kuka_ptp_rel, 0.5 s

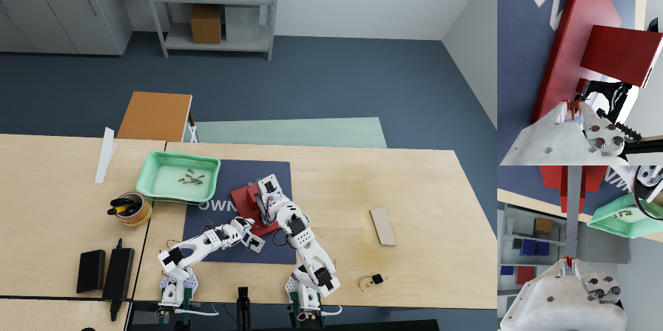R joints -37 -34 3 59 90, 203 -52 200, 73 43 -53, -52 85 -2, 0. L joints 50 -4 40 0 14, 179 -30 50, 49 -62 -61, 52 -35 78, 8. Camera -103 -3 871, 52 -1 -85, 2 -100 2

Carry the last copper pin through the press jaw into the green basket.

L: PTP_REL {A1 0.50, A2 6.89, A3 -1.22, A4 -11.01, A5 1.07}
L: GRIP(0.0)
